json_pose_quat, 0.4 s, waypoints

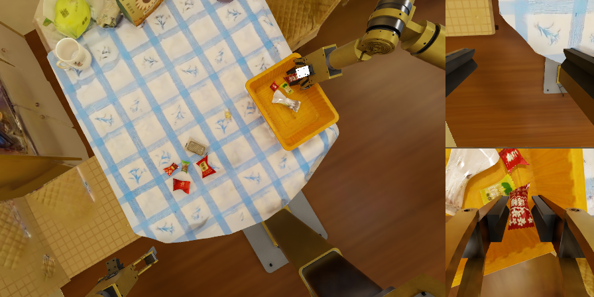R 600 -242 48, 21 10 -97, 95 -24 18, 27. L 353 472 136, 1 -3 -100, -4 -100 3, 91. Camera 475 109 908, 4 -2 -100, -51 -86 0
{"right": {"position": [0.600, -0.242, 0.048], "rotation": [0.026, 0.778, 0.617, 0.117], "gripper": 0.027}, "left": {"position": [0.353, 0.472, 0.136], "rotation": [0.013, 1.000, -0.020, 0.005], "gripper": 0.091}}

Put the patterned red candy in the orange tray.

{"right": {"position": [0.601, -0.241, 0.039], "rotation": [0.025, 0.776, 0.618, 0.121], "gripper": 0.037}, "left": {"position": [0.353, 0.472, 0.137], "rotation": [0.012, 1.000, -0.021, 0.005]}}
